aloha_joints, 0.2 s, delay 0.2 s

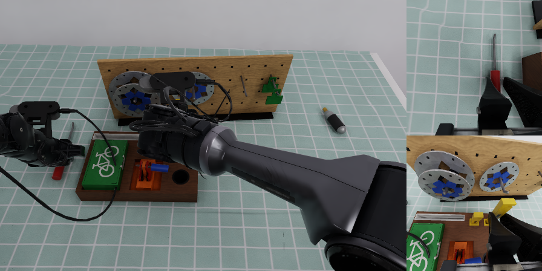R joints 55 128 -107 -49 55 74, 426 63 112, 73 -4 -68, 2 -100 8, 17. L joints 2 104 -53 -9 15 10, 396 331 20, 45 2 -89, 5 -100 0, 30. Camera 34 32 551, 63 -2 -78, 0 -100 3
[0.032, 1.815, -0.929, -0.154, 0.256, 0.175, 0.30, 0.956, 2.226, -1.867, -0.848, 0.955, 1.298, 0.17]

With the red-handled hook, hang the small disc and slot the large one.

[0.033, 1.814, -0.916, -0.156, 0.255, 0.178, 0.30, 0.956, 2.226, -1.867, -0.848, 0.955, 1.298, 0.00]
